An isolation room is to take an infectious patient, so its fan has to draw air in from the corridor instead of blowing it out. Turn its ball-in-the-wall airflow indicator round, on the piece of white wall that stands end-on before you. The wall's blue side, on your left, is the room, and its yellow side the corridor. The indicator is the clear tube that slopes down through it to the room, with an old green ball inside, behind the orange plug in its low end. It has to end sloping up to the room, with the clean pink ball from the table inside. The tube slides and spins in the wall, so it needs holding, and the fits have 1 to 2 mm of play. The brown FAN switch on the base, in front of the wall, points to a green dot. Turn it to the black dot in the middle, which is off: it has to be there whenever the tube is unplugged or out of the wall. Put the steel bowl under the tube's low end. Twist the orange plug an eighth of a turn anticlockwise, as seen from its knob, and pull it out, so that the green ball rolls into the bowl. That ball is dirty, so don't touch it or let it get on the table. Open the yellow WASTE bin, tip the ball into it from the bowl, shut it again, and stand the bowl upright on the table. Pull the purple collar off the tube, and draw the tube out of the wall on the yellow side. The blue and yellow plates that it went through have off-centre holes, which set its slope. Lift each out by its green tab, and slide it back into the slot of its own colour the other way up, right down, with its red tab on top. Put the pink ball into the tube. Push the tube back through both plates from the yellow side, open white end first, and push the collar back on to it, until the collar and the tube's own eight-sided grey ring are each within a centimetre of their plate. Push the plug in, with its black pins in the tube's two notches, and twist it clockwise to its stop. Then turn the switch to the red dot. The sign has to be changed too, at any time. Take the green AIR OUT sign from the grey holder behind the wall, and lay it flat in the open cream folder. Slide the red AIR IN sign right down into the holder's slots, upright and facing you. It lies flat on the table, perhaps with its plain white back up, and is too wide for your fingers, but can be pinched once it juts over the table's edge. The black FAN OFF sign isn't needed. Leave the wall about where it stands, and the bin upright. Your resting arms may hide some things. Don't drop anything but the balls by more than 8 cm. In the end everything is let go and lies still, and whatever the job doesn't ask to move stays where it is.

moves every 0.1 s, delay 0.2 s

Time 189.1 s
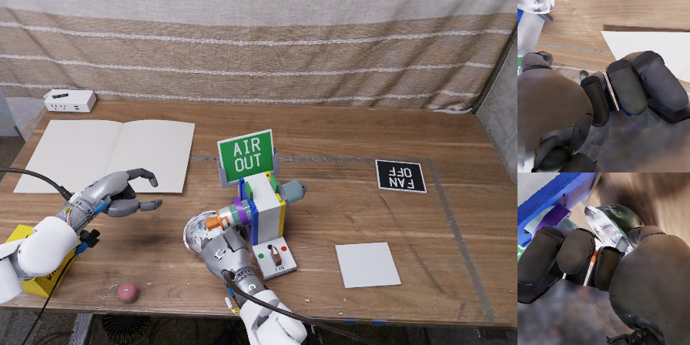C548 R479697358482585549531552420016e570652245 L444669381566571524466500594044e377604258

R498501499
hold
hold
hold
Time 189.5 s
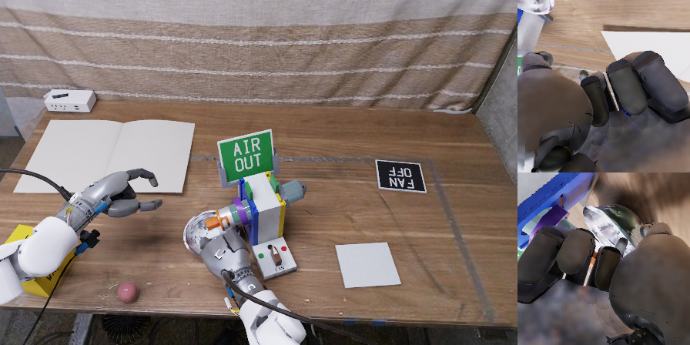C548 R479697358482586548531552420025e570652245 L443669381566571524466500594044e377604258

hold
hold
hold
hold
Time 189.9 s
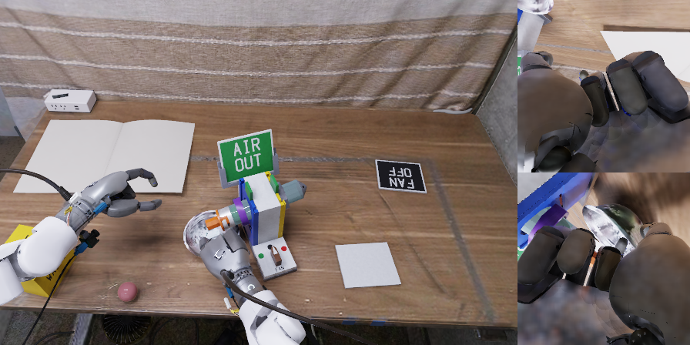C548 R479697358481586548530551420025e571652244 L443669381566571524466500594044e377604258

R503489493
R506479487
R504468490499500500516
R503464495498500500516
R501458500498499501509
R501470502
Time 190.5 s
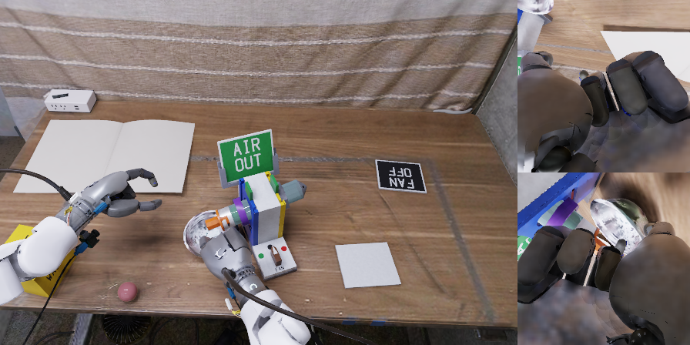C548 R480688354482587546530549418039e573652243 L443669381566571524466500594044e377604257

R501469504500500500516 Le502507496
R501467502498500500516 Le502508495
R500457503498499501509
R501468504
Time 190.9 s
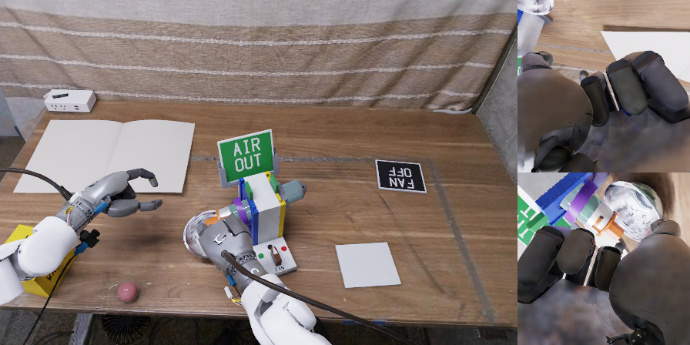C548 R480675354481589541531545416054e575651246 L444669381566571524466500594044e377605257

R507470508499500500514 L510502494
R512470509495500500513 L521504489
R516460515496500501507 L529505484
R511470514 L520505488
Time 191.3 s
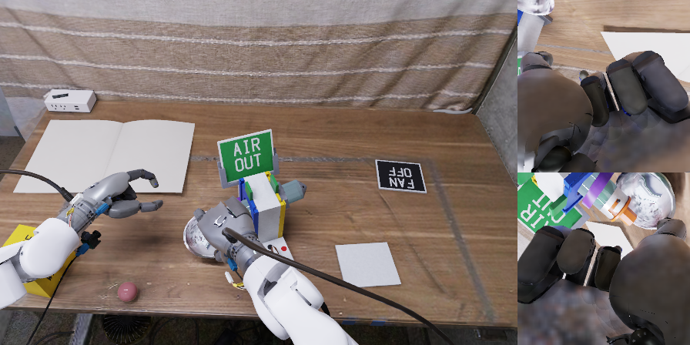C548 R481666354480591536531540414066e575651250 L446670380565572525466499594044e377607256

R518482517499500500500 L519505488e504514492
R525491519495499500500 L521505487e506517491
R536488528495500499500 L528505484
R527490522 L518503490
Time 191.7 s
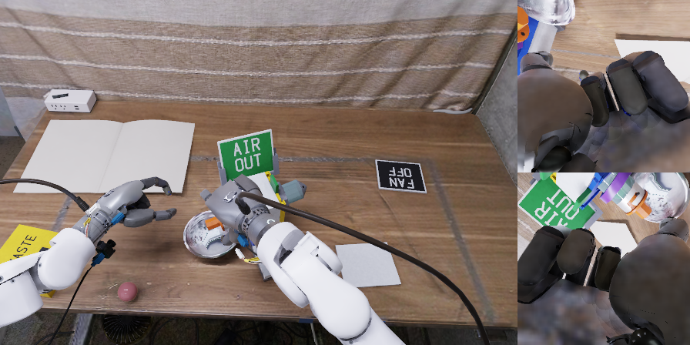C548 R487659359477593529532535412067e578649257 L455672375565572524466500594044e378610255

R526494522498501499500 L518503490
R527499521495500500500 L520505488500499499500
R537498528495501499500 L527506483
R527497522497501499500 L519505488
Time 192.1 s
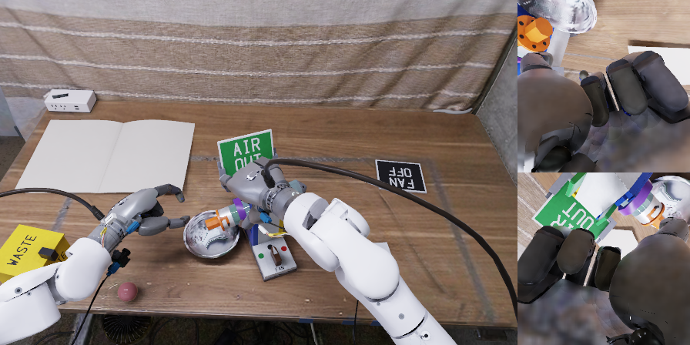C548 R497657368477595522532529410067e583645264 L463673370566571525465499594044e380614253

R527497521497501499500 L509502494
R528498521495500500500
R537498528495501499500
R527497522497501498500
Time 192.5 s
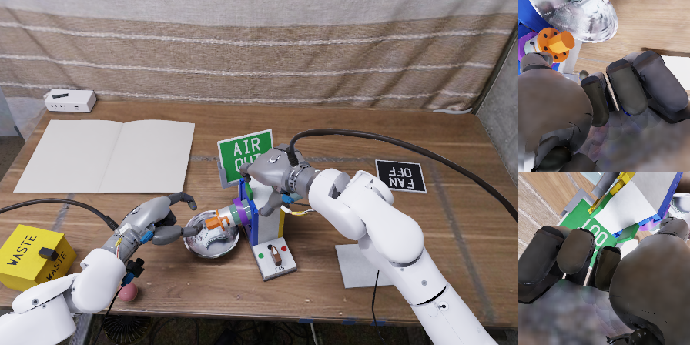C548 R505657373476596515533523408067e587641270 L467674368566571524466500594044e381617252

R526498521496500499500
R525499519495499500500
R531499523496501499500
R525498520496501499500
